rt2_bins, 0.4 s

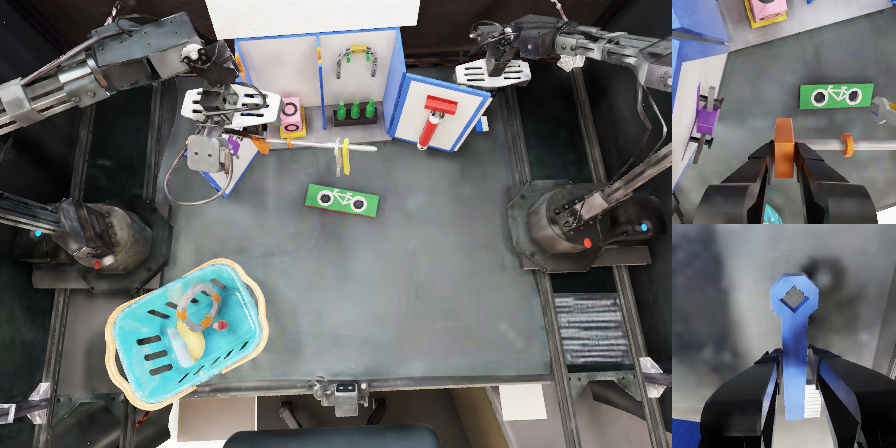R 292 -331 40, -3 -1 -100, 0 -100 1, 15. L 133 137 232, -4 -17 -99, -21 -96 17, 14. Camera -182 14 814, 25 -1 -97, -5 -100 -1

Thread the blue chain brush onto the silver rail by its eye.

0 135 151 197 150 81 138 255 128 128 128 128 128 128 255
